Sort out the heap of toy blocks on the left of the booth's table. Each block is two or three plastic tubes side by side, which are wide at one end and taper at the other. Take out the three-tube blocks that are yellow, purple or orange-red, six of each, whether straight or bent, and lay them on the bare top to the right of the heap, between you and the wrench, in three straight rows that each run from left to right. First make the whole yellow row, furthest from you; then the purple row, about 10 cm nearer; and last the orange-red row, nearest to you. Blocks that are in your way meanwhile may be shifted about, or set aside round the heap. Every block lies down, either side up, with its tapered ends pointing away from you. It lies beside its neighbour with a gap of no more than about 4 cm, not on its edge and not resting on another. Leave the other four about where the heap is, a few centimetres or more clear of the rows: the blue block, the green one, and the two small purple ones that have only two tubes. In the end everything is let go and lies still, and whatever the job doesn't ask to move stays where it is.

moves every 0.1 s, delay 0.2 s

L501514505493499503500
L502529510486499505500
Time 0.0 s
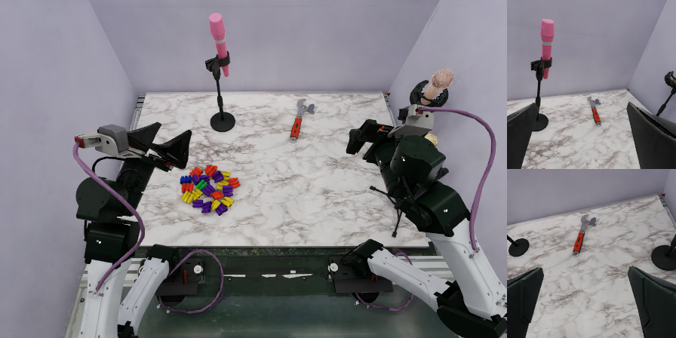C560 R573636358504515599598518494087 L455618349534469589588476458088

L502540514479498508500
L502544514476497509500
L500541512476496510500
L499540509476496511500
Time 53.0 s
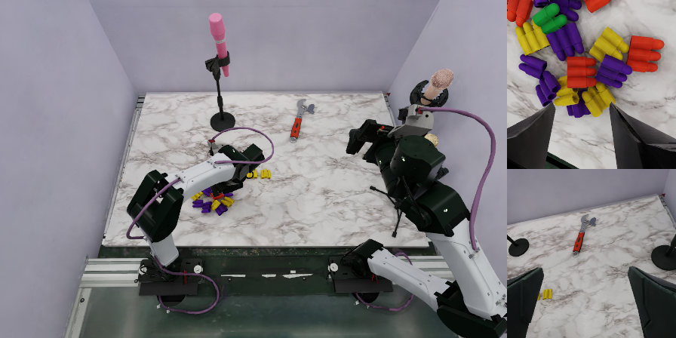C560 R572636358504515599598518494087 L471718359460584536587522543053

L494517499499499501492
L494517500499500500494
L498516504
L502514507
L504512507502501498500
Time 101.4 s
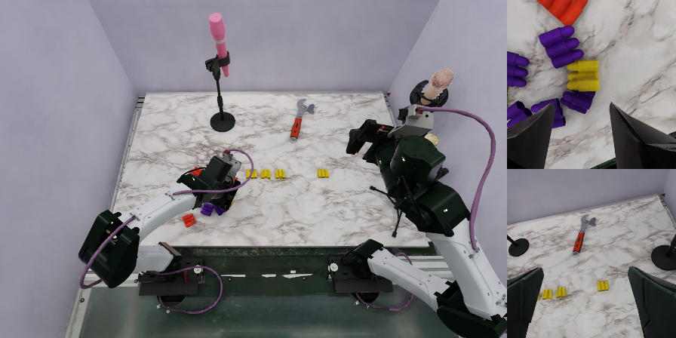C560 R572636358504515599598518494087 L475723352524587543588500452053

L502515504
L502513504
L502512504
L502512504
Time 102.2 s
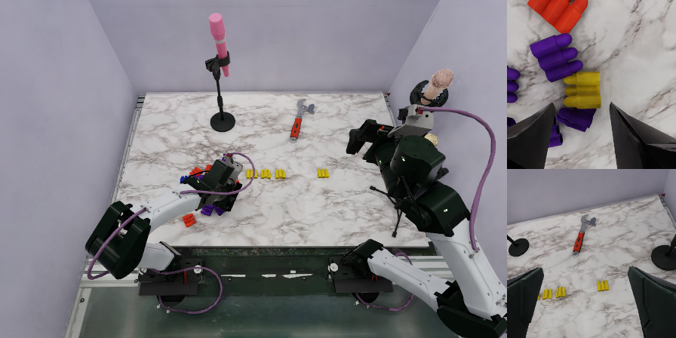C560 R572636358504515599598518494087 L476729354524586544588499452053

L500505501
L500505500
L499505500
L498505500
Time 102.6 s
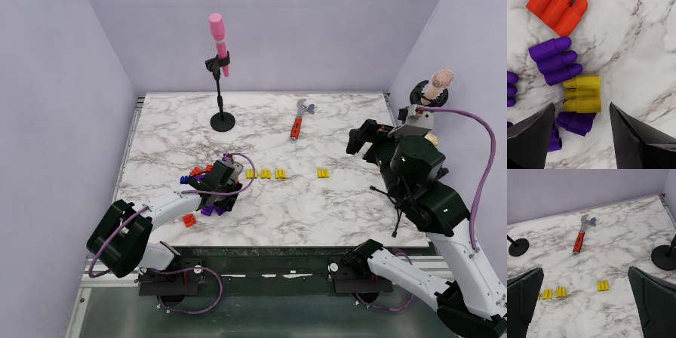C560 R572636358504515599598518494087 L476729354525586545588499452053

L498505500
L499503500
hold
hold
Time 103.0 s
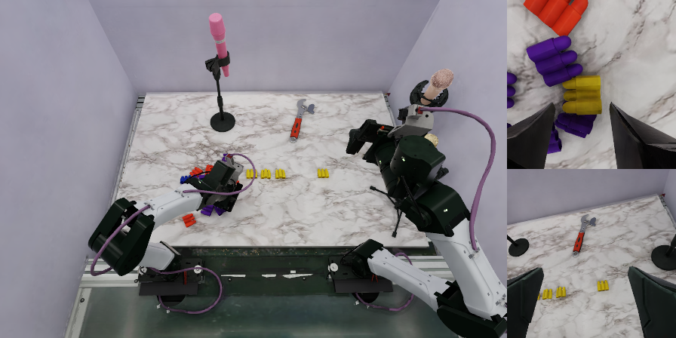C560 R572636358504515599598518494087 L476731354524587543588500452053

hold
hold
hold
L500499500500500500468
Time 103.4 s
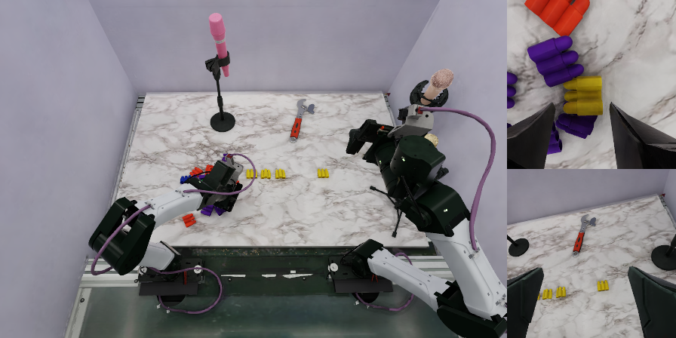C560 R572636358504515599598518494087 L476731354523587544588500453053

L500499500500500500468
L500499500500500500477
L500499499500500500486
L500499499500500500486
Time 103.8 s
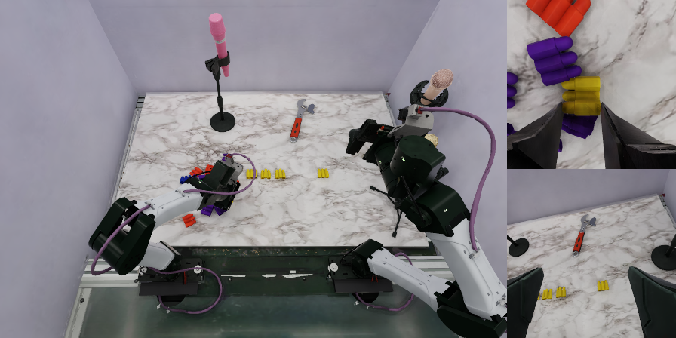C560 R572636358504515599598518494087 L476731354523587544588500453036

L500499499500500500486
L500495499
L500491499
L499485499
L499478499
L505466501500502500490
L513455505501504499490
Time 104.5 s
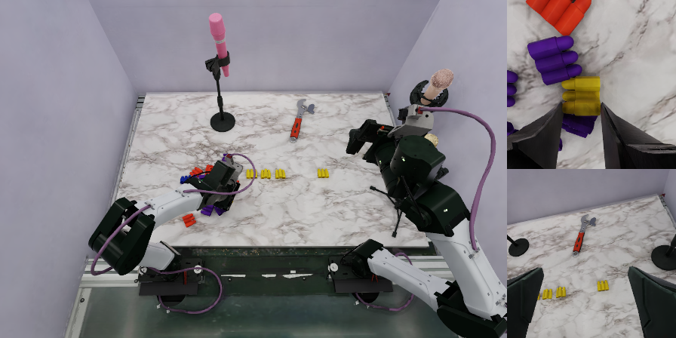C560 R572636358504515599598518494087 L475730353522588543589500453036

L526459511501509498490
L536470511500514498490
L541483510497518500490
L544495509496521501490
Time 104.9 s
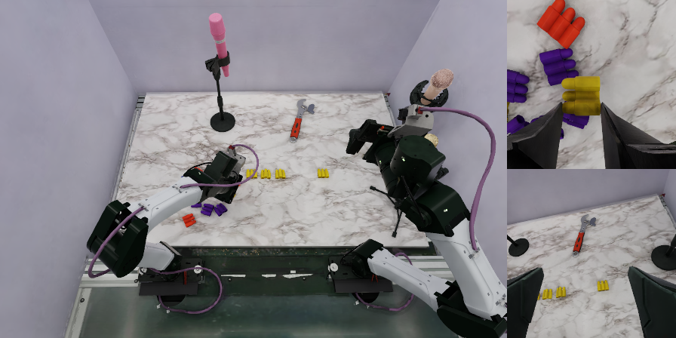C560 R572636358504515599598518494087 L481718358526585546587500451036

L546496510496522500490
L544494510498522498490
L546492512499523496490
L547493512500524495490
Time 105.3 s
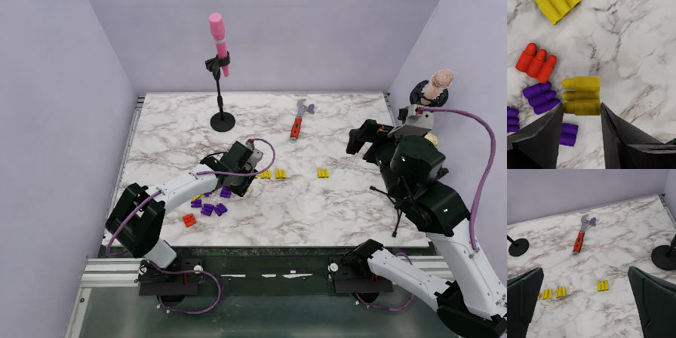C560 R572636358504515599598518494087 L493719363531587537578499437036

L545493510500522496490
L547493510500523495490
L549492511501524494490
L544492510501523494490
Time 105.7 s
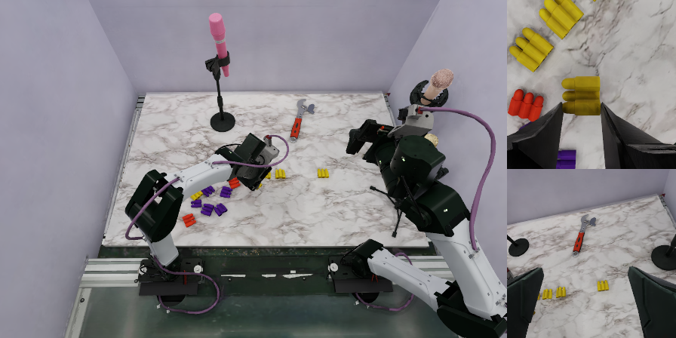C560 R572636358504515599598518494087 L505719368539587531566497425036

L545493509501523494490
L546493508502524494490
L544493507502523494490
L546493507502523493490
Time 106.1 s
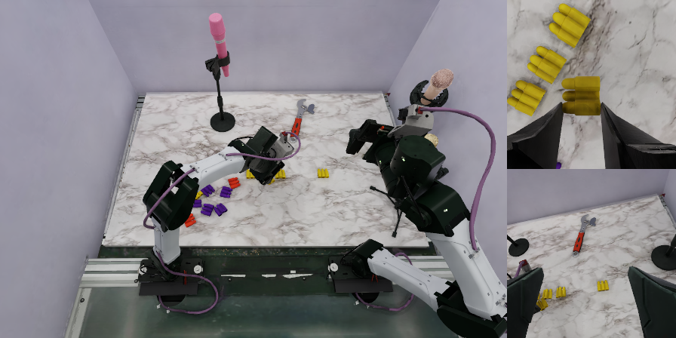C560 R572636358504515599598518494087 L517719373548584525552496415036

L546493506502524493490
L545493506502522493490
L546494506503523492490
L547495505503523492490
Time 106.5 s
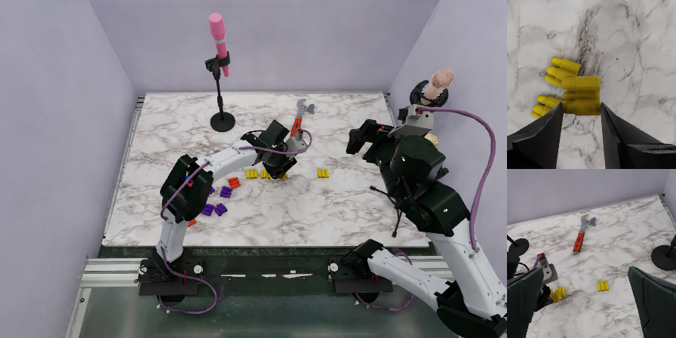C560 R572636358504515599598518494087 L529719379556581519537497407036

L545494505502522492490
L547497505503521491490
L544500503503521492490
L535500499502518493490
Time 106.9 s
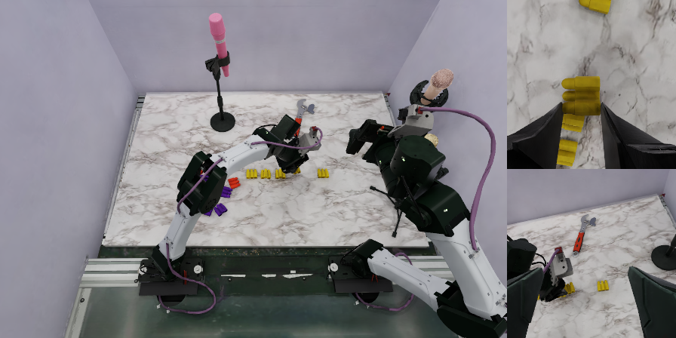C560 R572636358504515599598518494087 L541719384563576514522500402036

L529505496501516494490
L522508494500513495490
L520506494500511495490
L517507493500509495490
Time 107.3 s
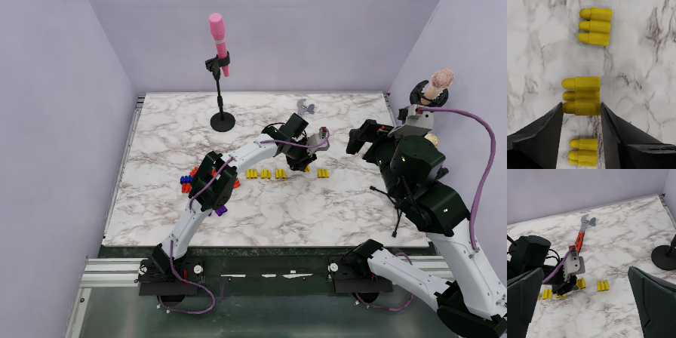C560 R572636358504515599598518494087 L549723387567574508511501401036

L514505493501508495490
L514500494501507495490
L512503493501507495490
L510506492500507496490
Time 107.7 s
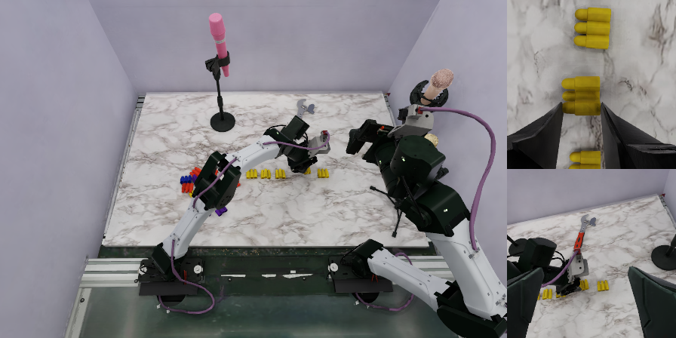C560 R572636358504515599598518494087 L550726387568573507508502400036

L510508491499506497490
L509508491499506497490
L509509492499506497490
L509509491499506497490
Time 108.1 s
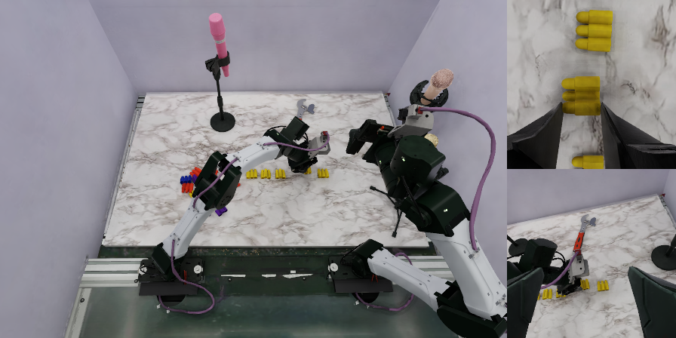C560 R572636358504515599598518494087 L551728387568573507508502400036

L509509491499506497490
L509507491499506497490
L509505491499506497490
L509503491499506497490
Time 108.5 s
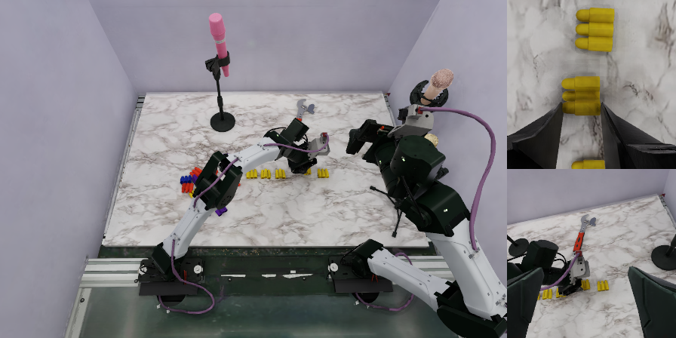C560 R572636358504515599598518494087 L551730387568573507508502400036

L509502491499506497490
L508502490499506497490
L507502491499505497490
L505502493499504498490
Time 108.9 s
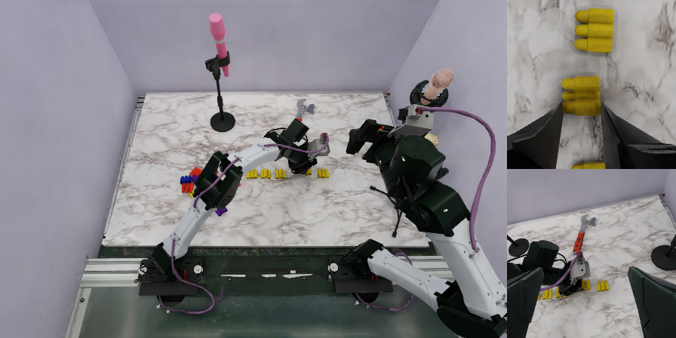C560 R572636358504515599598518494087 L552730387569572506506502400036

L503500497
hold
L500499502
L499499502
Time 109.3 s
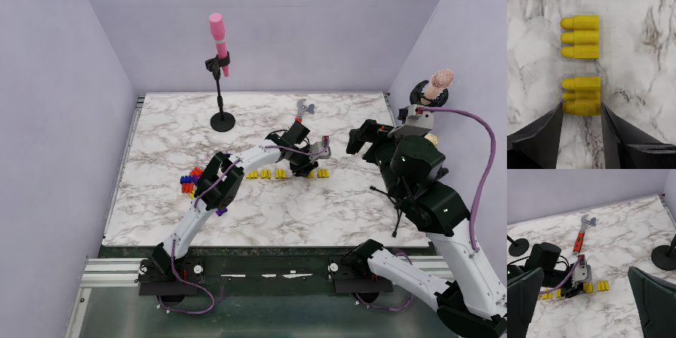C560 R572636358504515599598518494087 L553731384571571502502501400036

L499499502
L499499502
L499499502
L499499502
L499499502
L499499502
L499499502
L499499502
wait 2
L500499501500499500517
L500499500500499500517
L500499501500499500515
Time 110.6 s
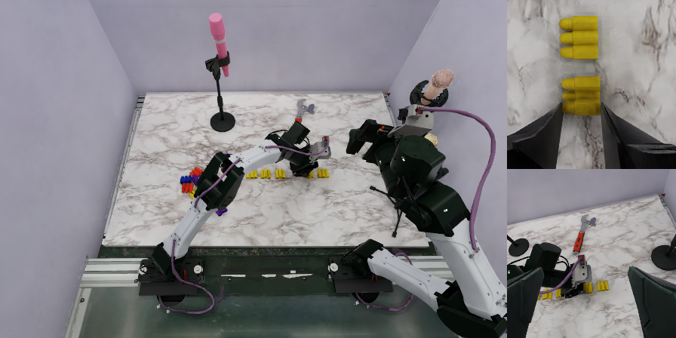C560 R572636358504515599598518494087 L553731384571571502502501400037

L500498501
L501491502
L502483503
L496470502500499501500
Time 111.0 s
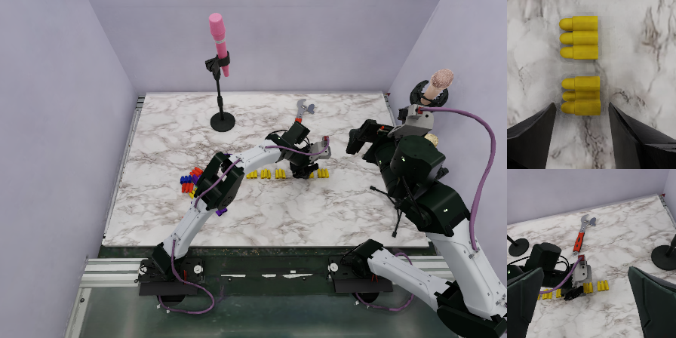C560 R572636358504515599598518494087 L553730385571570502502501400051

L488462498499498502500
L471471492497494505500
L457474488496490507500
L448469488497486506500
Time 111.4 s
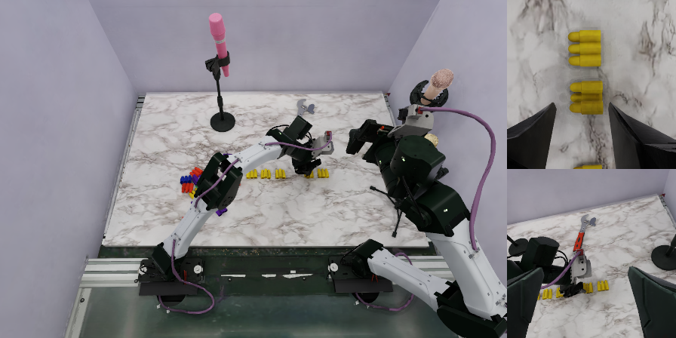C560 R572636358504515599598518494087 L554725385570571502502501400051

L457466494500487503500
L459469496501486502500
L459477496501485503500
L452486493499483505500
